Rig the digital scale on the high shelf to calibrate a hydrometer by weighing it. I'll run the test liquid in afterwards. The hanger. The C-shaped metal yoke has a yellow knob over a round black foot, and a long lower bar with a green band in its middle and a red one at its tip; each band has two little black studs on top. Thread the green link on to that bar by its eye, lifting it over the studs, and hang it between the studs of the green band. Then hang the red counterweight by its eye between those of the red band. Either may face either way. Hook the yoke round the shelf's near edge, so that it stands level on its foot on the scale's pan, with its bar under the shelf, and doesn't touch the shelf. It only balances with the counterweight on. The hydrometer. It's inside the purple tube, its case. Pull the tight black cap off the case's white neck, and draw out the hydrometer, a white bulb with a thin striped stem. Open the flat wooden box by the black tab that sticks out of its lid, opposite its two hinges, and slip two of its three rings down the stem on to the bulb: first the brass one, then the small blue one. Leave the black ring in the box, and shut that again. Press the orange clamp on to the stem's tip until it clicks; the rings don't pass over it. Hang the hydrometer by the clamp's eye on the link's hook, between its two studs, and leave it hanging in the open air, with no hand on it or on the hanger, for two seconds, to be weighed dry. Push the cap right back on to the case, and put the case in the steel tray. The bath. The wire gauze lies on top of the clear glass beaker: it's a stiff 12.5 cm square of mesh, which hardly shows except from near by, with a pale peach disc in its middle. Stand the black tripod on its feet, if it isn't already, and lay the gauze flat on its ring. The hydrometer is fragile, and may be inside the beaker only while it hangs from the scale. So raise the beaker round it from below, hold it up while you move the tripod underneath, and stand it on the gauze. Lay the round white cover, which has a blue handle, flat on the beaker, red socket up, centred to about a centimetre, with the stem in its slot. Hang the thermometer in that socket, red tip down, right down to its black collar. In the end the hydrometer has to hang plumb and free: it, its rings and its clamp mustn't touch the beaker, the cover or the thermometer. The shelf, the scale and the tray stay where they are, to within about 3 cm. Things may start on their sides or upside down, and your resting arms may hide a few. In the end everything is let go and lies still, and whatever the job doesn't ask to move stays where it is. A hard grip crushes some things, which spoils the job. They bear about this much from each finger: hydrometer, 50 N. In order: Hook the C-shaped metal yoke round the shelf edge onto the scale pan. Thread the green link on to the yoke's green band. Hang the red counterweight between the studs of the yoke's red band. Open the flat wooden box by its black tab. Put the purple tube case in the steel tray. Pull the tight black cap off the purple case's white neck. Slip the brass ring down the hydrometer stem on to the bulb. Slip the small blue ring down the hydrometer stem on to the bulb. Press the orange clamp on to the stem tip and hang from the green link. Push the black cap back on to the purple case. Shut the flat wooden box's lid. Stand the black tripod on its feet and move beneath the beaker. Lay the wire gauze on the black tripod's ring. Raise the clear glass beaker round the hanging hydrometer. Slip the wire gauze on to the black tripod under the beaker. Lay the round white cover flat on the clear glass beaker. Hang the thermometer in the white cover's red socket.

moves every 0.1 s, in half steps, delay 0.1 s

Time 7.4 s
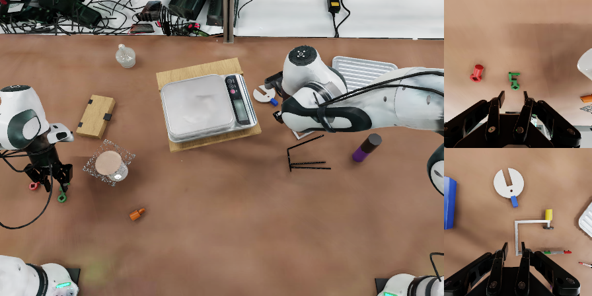C566 R563743386510599505589489545036e612613299 L370745321500587450600500501049e372592281

R509540508 L500530482
R506530508 L500522487
R506522508 L501518492
R506516508 L499514493
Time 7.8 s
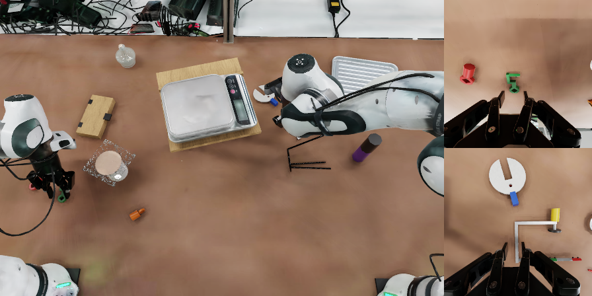C566 R563750386510599505589489545036e611616301 L370750318500586450600500501049e372593284

R508516506 L500512494
R508516506 L499510496
R508516506 L499510496
R508514506 L499508496
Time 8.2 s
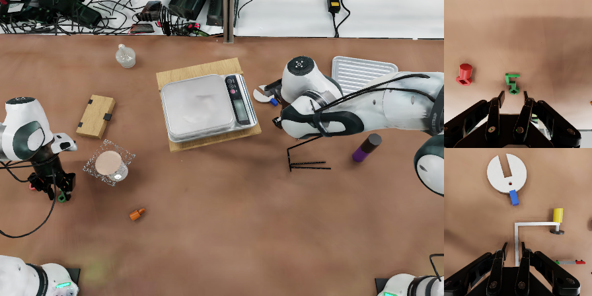C566 R564752386510599505588489545036e610617302 L370752317500586450600500501049e372594285

R506512508 L499506498
R506506508
R505502506
R507502505
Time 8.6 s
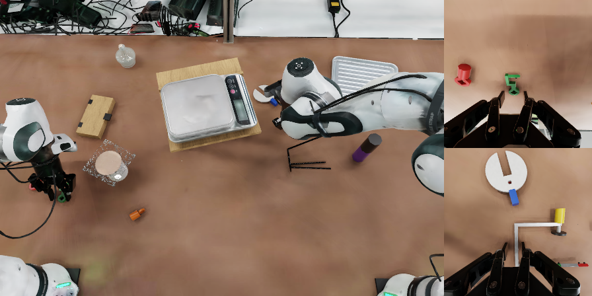C566 R564754387509599505588489545036e610618303 L370752316500586450600500501049e371594285

R507502505
R507502505
R505502503
R505502503
R504502502
R504502502
R503502500
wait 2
R502502499499500498464 L501498502500500500460
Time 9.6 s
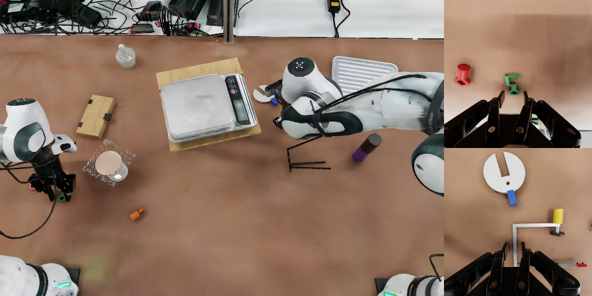C566 R564754387510599506588489545036e610618303 L370753316500586450600501501049e371594285

R502502499499500498464 L501498502500500500460
R502502499499500498466 L501498502500500500460
R503502497497500500484 L501498502500500500468
R502502499497500500493 L501498502500500500475
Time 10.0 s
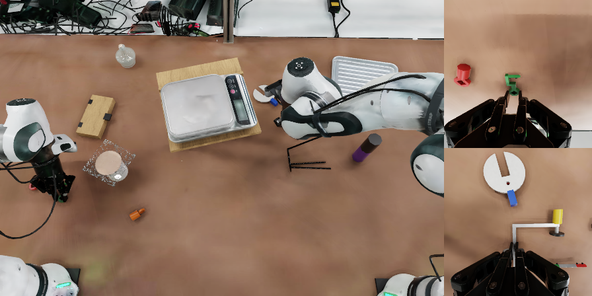C566 R564754387510599506588489545008e610618303 L370753316500586450600501501025e371594285

R502502499497500500493 L500498500500500500475
R502502499497500500493 L500498500500500500475
hold
hold
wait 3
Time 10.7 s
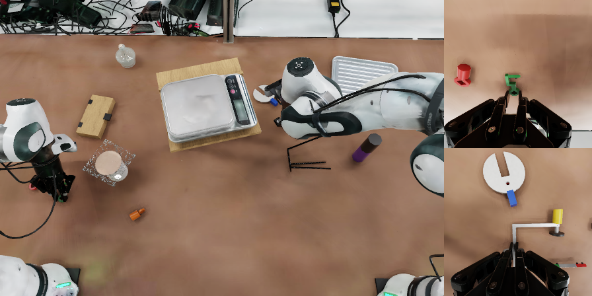C566 R564754388510599506588488545008e610618303 L370753316500586450600501501025e371594285

hold
R502502496
R502502496
R502502496
R502502496
R502502496
R502502496
R502502496
R502502496
R502502496
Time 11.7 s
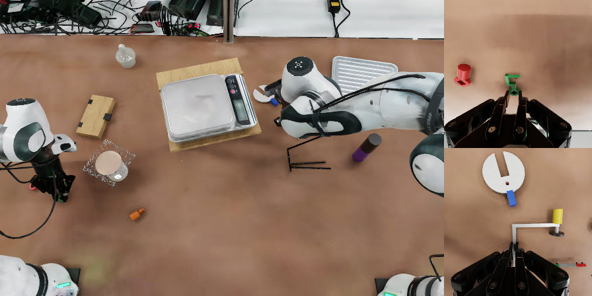C566 R564754388511599505588488545008e610619303 L370753316500586450600501501025e371594285

R499502496
R499502496
R499494496 L500494500
R499486496 L500488500
R499456496 L500474500
R499426496 L500460500
R497428497 L500462497
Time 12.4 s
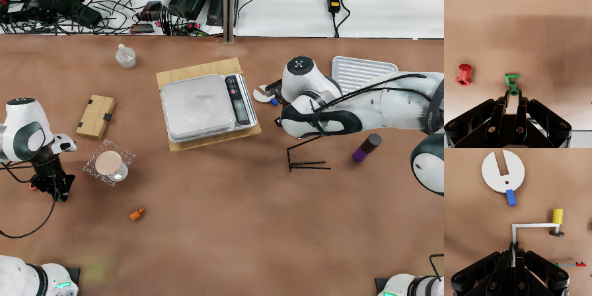C566 R565754387511599504588488546008e610618303 L369752317500586450600501501025e371594285

R493402498 L500456497
R490384498 L502452496
R489370496 L502448493
R490388495 L502458493
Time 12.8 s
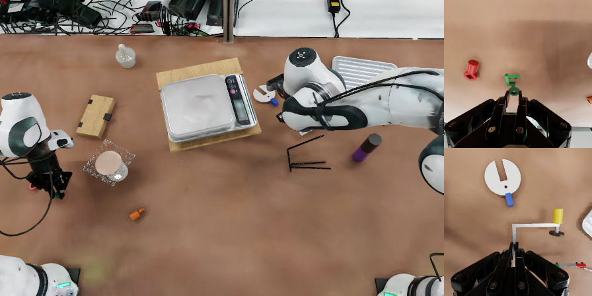C566 R566745388512599503588488546008e612615301 L369746317500586450600501501025e372592280

R491372489504498507493 L505438493
R493358482503496510493 L503420492
R499344462503488519493 L512404490497500497490
R506336442502482524493 L520394493498498494490
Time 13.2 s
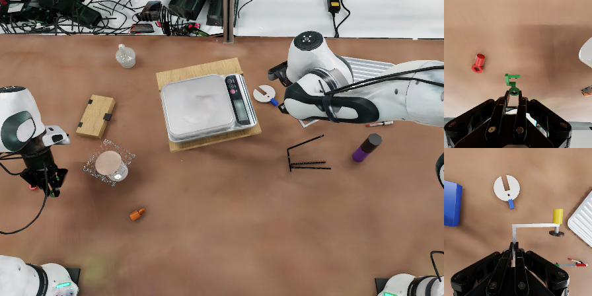C566 R565731388509600503588491547008e615609296 L369738317499586449600501501025e372589273

R512372443504484520493 L522422495
R521380427504480523493 L537430494496496493490
R521384414503476529493 L550436491492494488490
R518386411503472534493 L566444488486492486490
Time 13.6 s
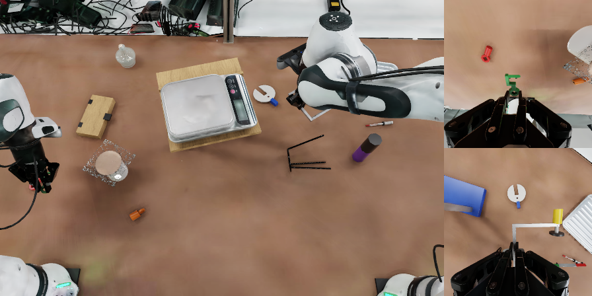C566 R565714383497600502583502556008e621599286 L369726316500585448600502502025e373587263

R521384414506474532493 L574450492483490483490
R523392422508478528493 L574458495484490485490
R518400419508478528493 L580464495481488484490
R515404416506476529493 L586466493480486483490
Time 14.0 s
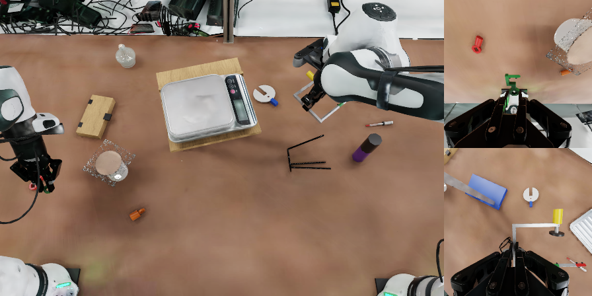C566 R566701373480598499572516567008e627592273 L377718314506581442600497506025e373587261

R513416423506480526493 L580474495480486483490
R516414423506480526493 L583476495477486483490
R515412422505478527493 L585476495474484482490
R516420429505480525493 L580480498477486483490
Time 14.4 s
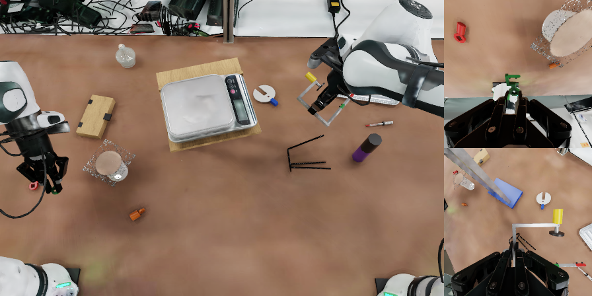C566 R566690364466594495560526576008e630588262 L386713312515575436599491513025e374587262

R516418426505480527493 L584478500476486484490
R513416423505480530493 L588476498474486482490
R511426430505482527493 L579478501479488484490
R510424426505480530493 L585476501477486483490
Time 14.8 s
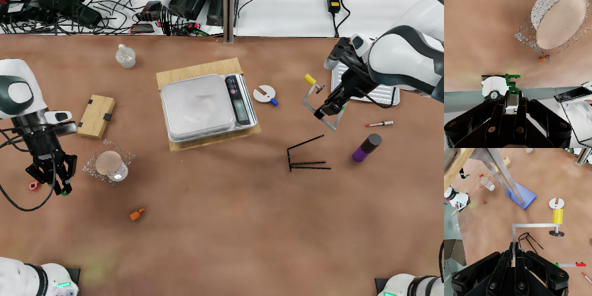C566 R567681355455589489546534582008e632587253 L395709310524567429597487520025e374587266

R507424418504478533493 L591472499474484482490
R506436430505482527493 L579476501477486483490
R503434424503482529493 L582474501477486483490
R498432418503478531493 L589472500473484481490
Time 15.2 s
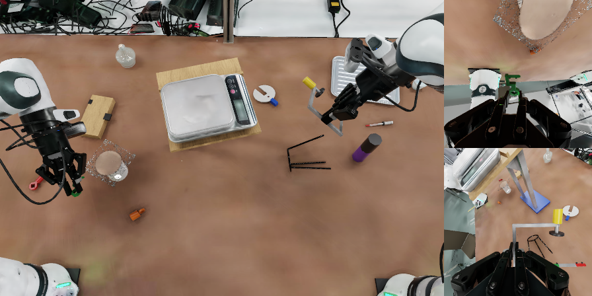C566 R568673347445581482530540587008e635586246 L404705308532558425595484528025e375588270

R497442429504484526493 L577476500479486484490
R496440424505482530493 L581474499477486483490
R494438416503478534493 L589470500474484482490
R493448427503482529493 L575476502479486484490
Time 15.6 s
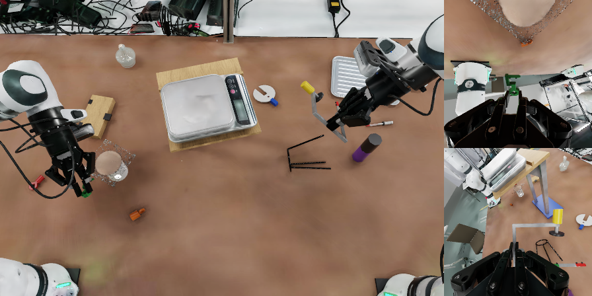C566 R568667339438575475516543589008e636586242 L412702307539549422592481534025e375589273

R493450427503484529493 L577476500479488484490
R492454428502484527493 L575476502479488484490
R490456427502484527493 L576474503479486484490
R493464443503490521493 L561482506484490487490
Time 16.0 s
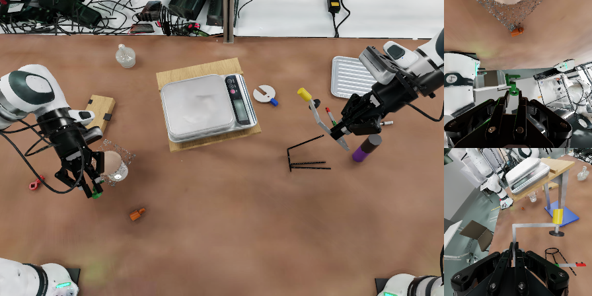C566 R567661329432564465497544590008e638586239 L422697305547538420588479542025e376590275

R493468448503492519493 L553486507485490489490
R492470454501494517493 L549486508487490488490
R492472454501494517493 L549484508487490488490
R492472457502496514493 L546486508488492489490
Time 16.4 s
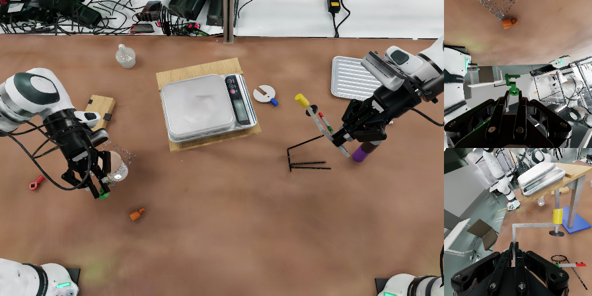C566 R566659324429559460487544589008e639586238 L427695304551531420586479546025e376591277

R493474458502498514493 L543488508489492491490
R495474460502498514493 L543490508489492491490
R495474460502498514493 L543490508489492491490
R496474461500498513493 L542490506489492491490
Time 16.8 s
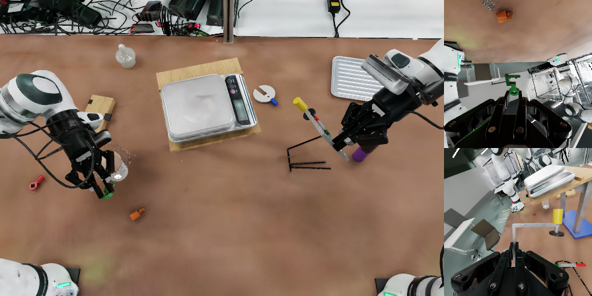C566 R566657321428555457481543588008e640586238 L430693304553527420584479549025e376591278

R496476467501500510493 L535492507491494492490
R495478473501502507493 L531496508494494492490
R496480477502504506493 L526496509495496494490
R497482479502504506493 L525496510496496495490
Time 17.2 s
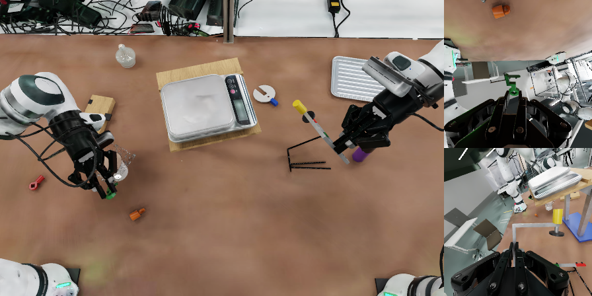C566 R565657319428553455477543587008e640586238 L432693304554525420584479550025e377591279

R497482479502504506493 L525496510496496495490
R497482479502504506493 L525498510496496495490
R497482479501504504493 L525498510496496495490
R497482479501506504493 L523498512498496494490
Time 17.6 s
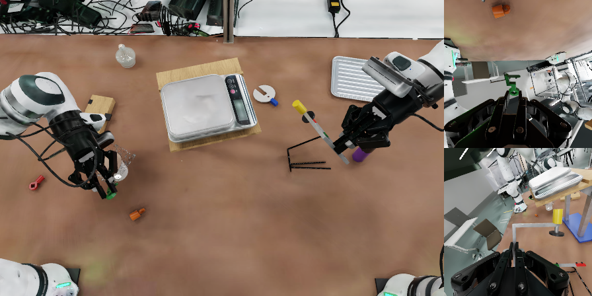C566 R565657319428552455477543587008e640586238 L432693303554525420584479550025e377591279

R497482479501506504493 L523498512498496494490
R499482480501506504493 L523498512498496494490
R497482481501506504493 L522498510498496494490
R497480481501506504493 L522498510496496493490
R497482481501506504493 L521498509496496495490
R497482481501506504493 L518500509496496495490
R497482481501506504493 L515500508496496495490
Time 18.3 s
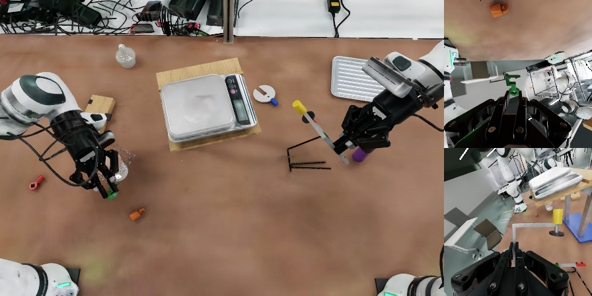C566 R565657319428552455477543587008e640586238 L433692304555524420583479551025e377591279

R496482480501506504493 L515498508
R496482480501506504493 L515498508
R497484481 L515498508
R498484486 L515498508
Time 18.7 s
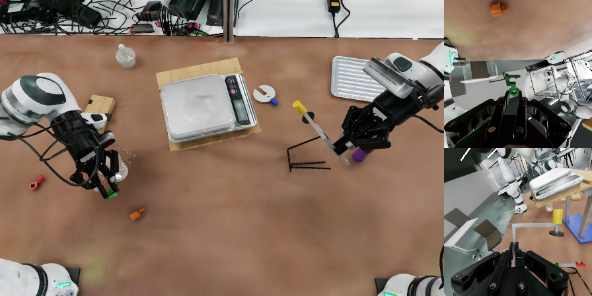C566 R565656318427552455476543587008e641586237 L433693304555524420583479551025e377591279

R498486488 L515498508
R498490491 L511500507
R498492494 L507500505
R496494495 L504500502
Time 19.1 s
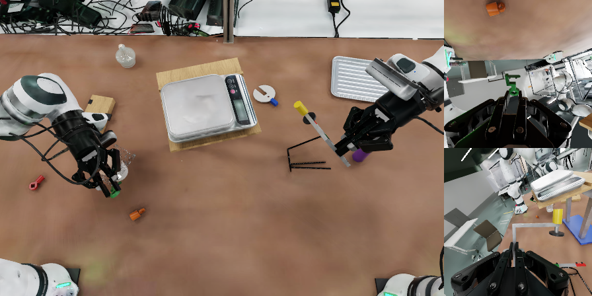C566 R565655317426551455476542588008e642586235 L435692305557522421582478553025e377592280

R497494497
R497494497
R499494498
R499496498
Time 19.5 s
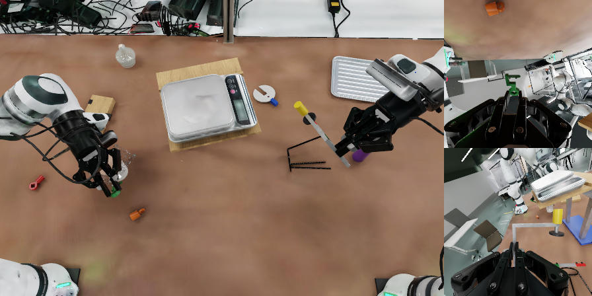C566 R565655316426551456476542588008e642587235 L435693305557521421582478553025e377592281

R497496500
R497496500
R497496500
R497496500
R497496500
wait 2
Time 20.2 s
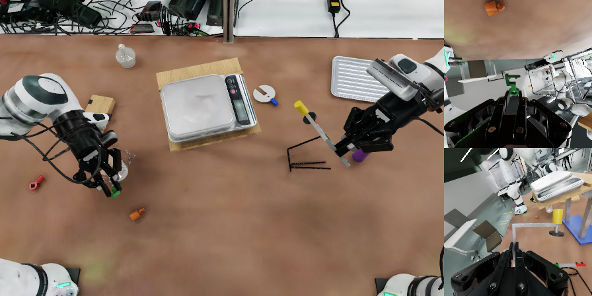C566 R565655317426551456477542588008e642587234 L435692305557521421582478553025e377592281

hold
hold
hold
hold
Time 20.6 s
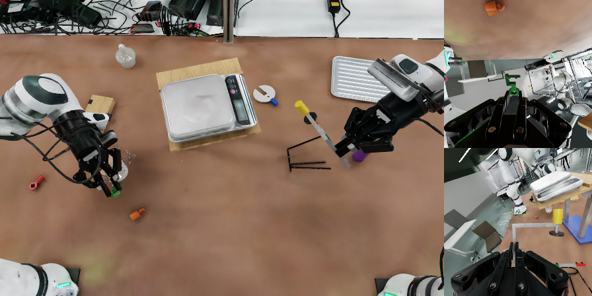C566 R565654316426551457478542588008e643587233 L435692305557521421582478553025e377592281

hold
R494492474499488511493 L527488495493496495490
R489482447500476524493 L553474491484490490490
R485478421500466534493 L575466486477486485490
R485480408500462540493 L584468478471486485490
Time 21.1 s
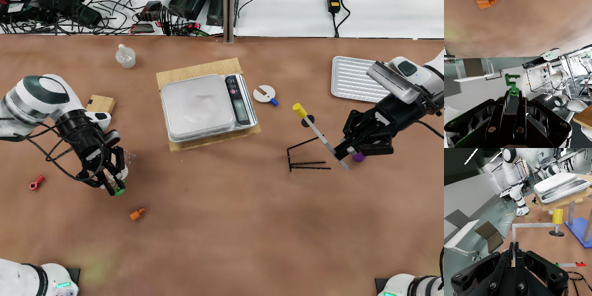C566 R564653312425547453472542587008e643587233 L440689305560516422579477556025e377592281

R484484404499460543493 L586470477469484485490
R481486403501460544493 L584472478467484486490
R479490405501460544493 L582470480467484486490
R478492406499460545493 L582470480469482485490
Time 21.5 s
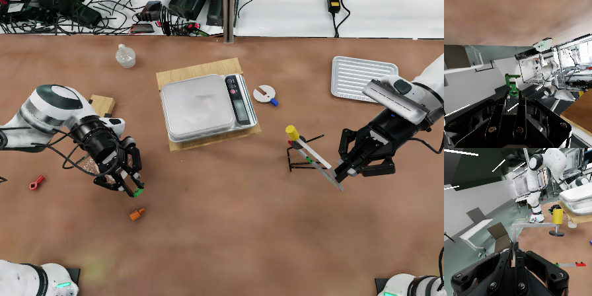C566 R560650298427532439449534579008e645587234 L454683303567500426572478565025e379593283

R477498409498460544493 L582468480469482485490
R477504414498462544493 L581470478469482485490
R475510421497464542493 L581470478467484486490
R473514428497464539493 L580470479467484486490
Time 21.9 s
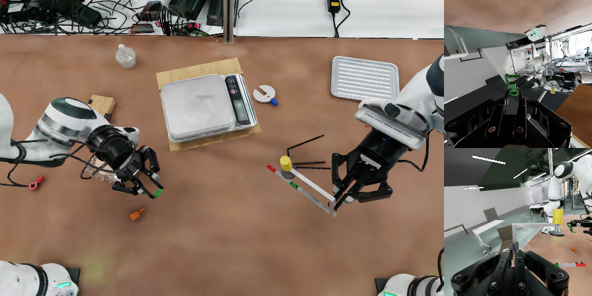C566 R557649283435518427430522568008e645587236 L467676301573483433564482575025e382594285

R474514436497466537493 L581470481467484486490
R472514440496468535493 L581470481467484486490
R476512450496472529493 L580470479469484485490
R481510459496476527493 L580472479469484485490
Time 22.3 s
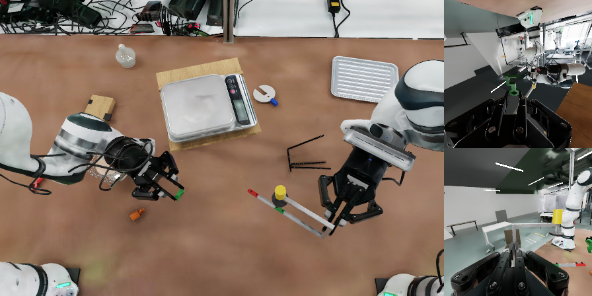C566 R553651272444508417418510556008e643586240 L480670299576467444556488582025e385596287

R485508470495482522493 L574476479471486488490
R490504479496484520493 L570482480472488489490
R494500487496488514493 L560488481479490491490
R496500493496490511493 L551494480485492495490
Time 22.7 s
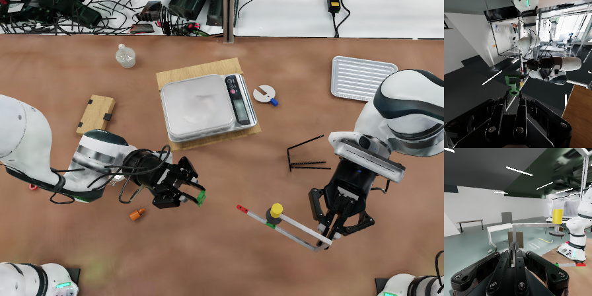C566 R551652267450504414414504550008e640586244 L492665296576455453550495586025e389597288

R496498498498492510493 L532502486490494498490
R496498501497494508493 L528506487492496499490
R497498503497494508493 L525508489496496501490
R497498503497494508493 L524510488
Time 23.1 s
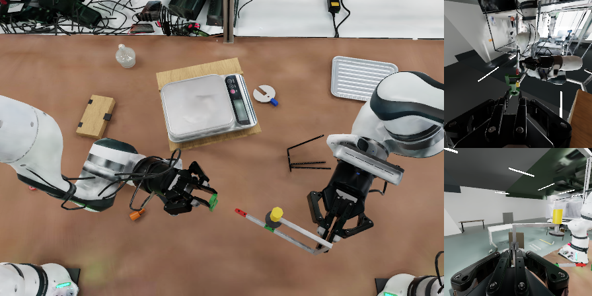C566 R551652266451503413413502549008e640586245 L499663294575449458548499588025e392598289

R497500503497494508493 L525512486
R497500503497494508493 L525514486
R497500503497494508493 L526518488
R497500503497494508493 L523518491
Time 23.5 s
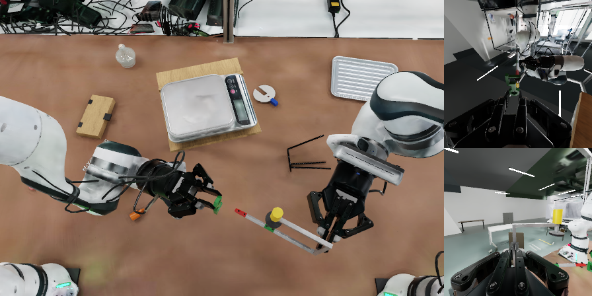C566 R551652265452503413413502549008e640586245 L501662292575448459547500588025e393598289

R497500503497494505493 L522520492
R497500503497494505493 L520520493
R497500503497494505493 L519520494
R497500503497494505493 L519518494
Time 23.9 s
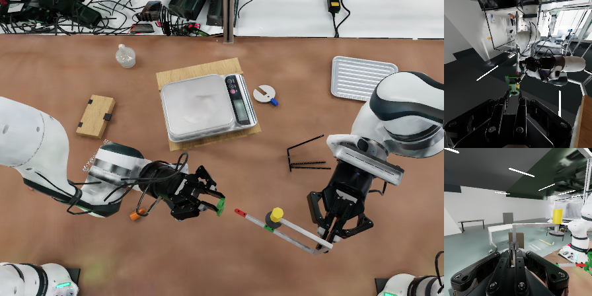C566 R551652265452503412412502548008e640586245 L503662291575448460547500588025e394598288

R497500503497494505493 L517518496
R497500503497494505493 L515518495
R497500505497496505493 L513518497
R497498508498496504493 L512518498
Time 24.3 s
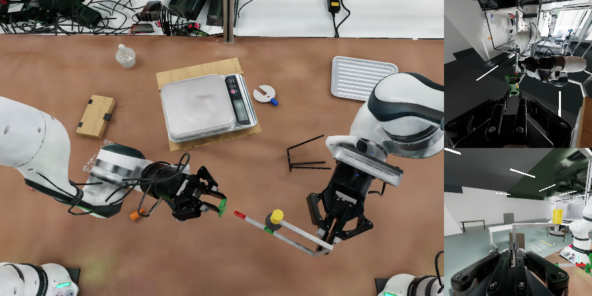C566 R551652264453501412412501547008e639586245 L503662291575448460548500588025e394598289

R499498511 L512520498
R499496511 L512520498
R501496510 L510516497
R502494509 L509512498
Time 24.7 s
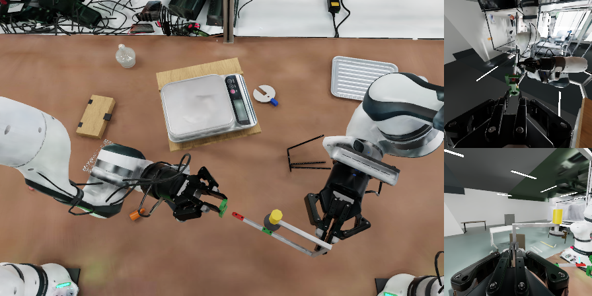C566 R550653265454500411411501546008e638586247 L504663291576449460547501588025e394599289

R501496507 L509512498
R502496506 L509512498
R502496506 L507512496
R502496506 L507512496
R502496506 L507512496
R501496507 L507512496
R501496507 L506512498
R502498506 L506510498
R502500506 L504506499
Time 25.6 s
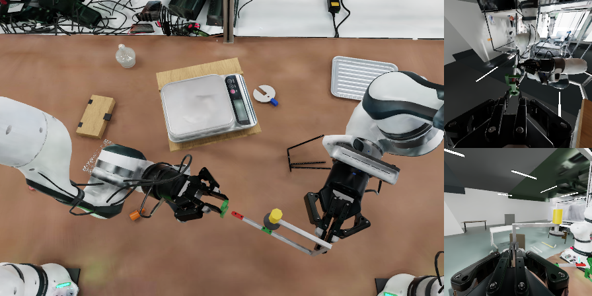C566 R550652265454500411411500546008e638586247 L504664291576449460547500588025e394599289

R504500505 L503504500
R504500505
R504500505
R504500505
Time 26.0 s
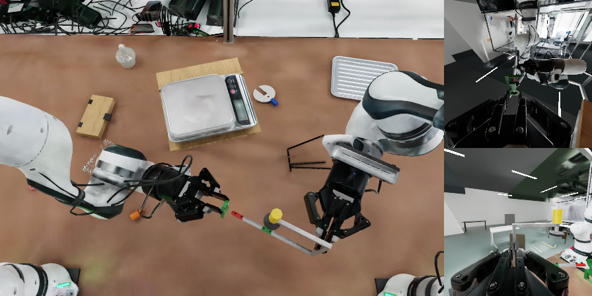C566 R550652265454500411411500546008e638586247 L505664291576450460547500589025e394599289

R502500506
R502500506
R503502503
hold
hold
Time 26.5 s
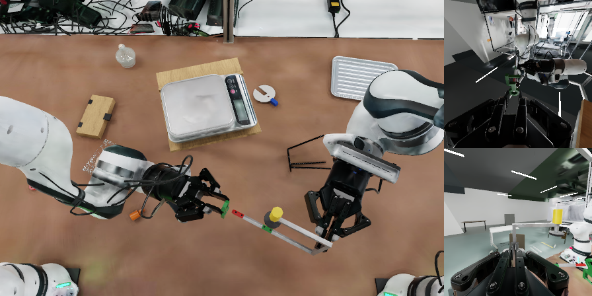C566 R550652266454500411411500546008e638586247 L505664291577450460546500589025e395599289

hold
L505500496
L509498492500496500490
L511498491
L508500491
L502500493
L497502497
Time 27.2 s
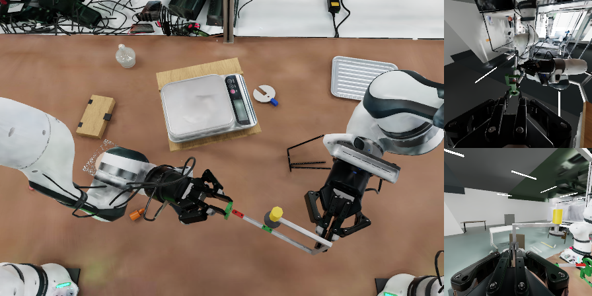C566 R550652266454500411411500546008e638586247 L507664290577449461545500589025e395599289

L494502500
L494502500
L494502500
L494502500
L494502500
L494500500
L494500500
L496500501
L496498501
L496498501
L496498501
L496498501
L496498501
L496498501
L497498503
L497498503
L497498503
L497498503
L497498503
L497498503
L496498501
L497498500
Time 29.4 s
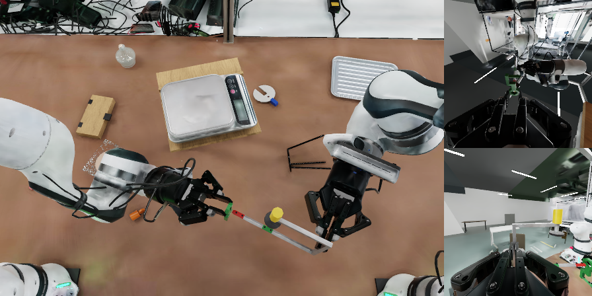C566 R550652266454500411411500546008e638586247 L507665290577450461545500589025e395599289

hold
L499496498
L499496498
L500496497
L502496496
L506498495
L511498491
L518498487
L524498485
L532500478
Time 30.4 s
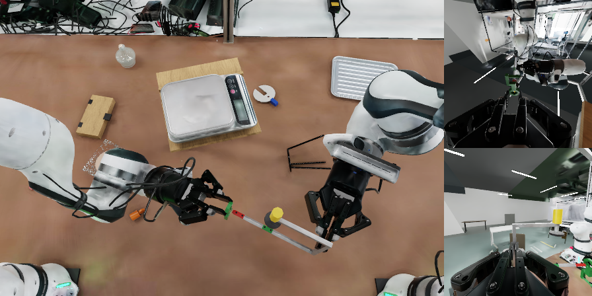C566 R550652266454500411411500546008e638586247 L507664290577449462544500590025e395599289

L537502476
L545502475
L547502475
L550502476
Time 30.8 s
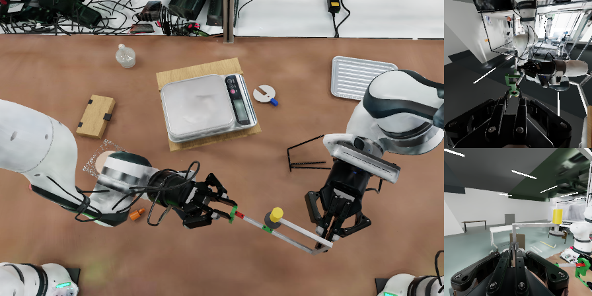C566 R550652266454500411411500546008e638586247 L510664287578450462544501590025e396599288

L551500477
L553502479
L553502479
L553502479
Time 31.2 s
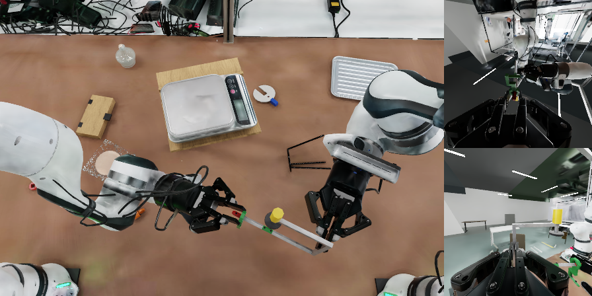C566 R550652266454500411411500546008e638586247 L514664285578450462544500590025e398599288

L553502479
L551502480
L550502481
L544502484
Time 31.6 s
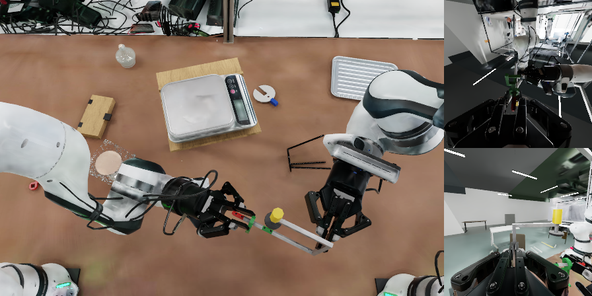C566 R550652266454500411411500546008e638586247 L519664282578450462544500590025e400600288

L541502486
L539502488
L538502486
L536502487
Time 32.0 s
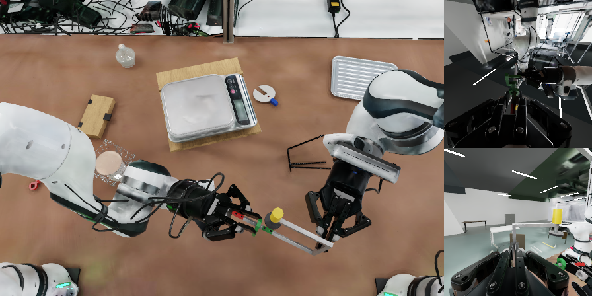C566 R550652266454500411411500546008e638586247 L523664281578450462544500590025e401601289

L535502489
L529502491
L525502492
L522502495
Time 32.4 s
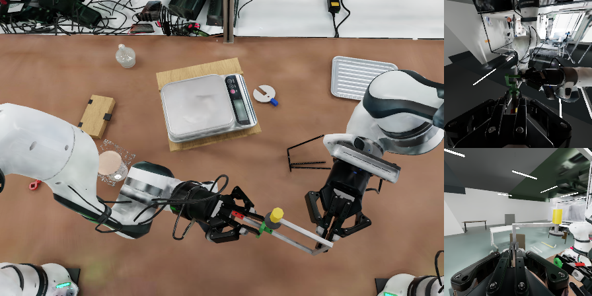C566 R550652266454500411411500546008e638586248 L524664280578450462544500590025e402602289

L520502496
L520502496
L519502494
L513502497
L507502499
